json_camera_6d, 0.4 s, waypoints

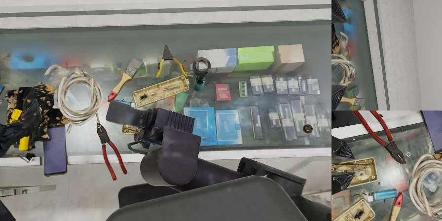R -75 59 820, -33 13 94, 24 -95 21, 24. L -349 -35 656, 9 -67 73, 99 14 0, 103. Camera 867, 0 -22 -97
{"right": {"position": [-0.075, 0.059, 0.820], "rotation": [-0.912, -0.299, -0.281, 0.245, -0.946, 0.213], "gripper": 0.024}, "left": {"position": [-0.349, -0.035, 0.656], "rotation": [0.105, -0.726, -0.679, 0.990, 0.140, 0.003], "gripper": 0.103}}

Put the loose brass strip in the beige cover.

{"right": {"position": [-0.073, 0.064, 0.825], "rotation": [-0.906, -0.324, -0.273, 0.270, -0.938, 0.217], "gripper": 0.025}, "left": {"position": [-0.349, -0.035, 0.656], "rotation": [0.105, -0.726, -0.679, 0.990, 0.140, 0.003], "gripper": 0.103}}
